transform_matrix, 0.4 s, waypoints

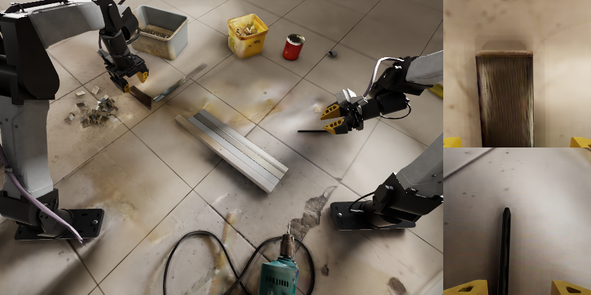R 281 -348 41, 2 83 -55, 100 -1 2, 30. L 455 287 46, 2 5 -100, 76 -65 -1, 53. Camera -82 -1 552, 48 -2 -88, -3 -100 1
right matrix: -0.016 1.000 0.020 0.281 0.553 -0.008 0.833 -0.348 0.833 0.024 -0.552 0.041; gripper: 0.030
left matrix: 0.653 0.757 0.024 0.455 0.755 -0.654 0.045 0.287 0.050 -0.011 -0.999 0.046; gripper: 0.053

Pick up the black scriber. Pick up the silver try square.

right matrix: 0.028 1.000 0.011 0.271 0.509 -0.023 0.861 -0.329 0.860 -0.018 -0.509 0.016
left matrix: 0.652 0.758 -0.013 0.453 0.758 -0.652 0.008 0.291 -0.002 -0.015 -1.000 0.025; gripper: 0.052
